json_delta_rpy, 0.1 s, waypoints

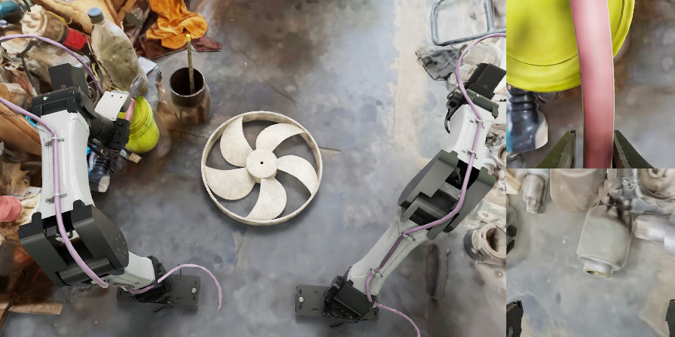R 477 -565 137, 29 -62 -73, -95 -9 -30, 86. L 323 331 190, 29 -4 -96, -12 -99 0, 21. Camera -20 -4 898, 38 2 -92, 7 -100 1

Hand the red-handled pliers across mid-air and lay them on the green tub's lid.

{"right": {"position": {"x": 4.0, "y": -24.3, "z": -18.5}, "rotation": {"roll": -2.2, "pitch": -0.2, "yaw": -2.9}, "grip": 0.97}, "left": {"position": {"x": 9.3, "y": 1.1, "z": 11.0}, "rotation": {"roll": -0.7, "pitch": -2.6, "yaw": -1.1}, "grip": 0.00}}
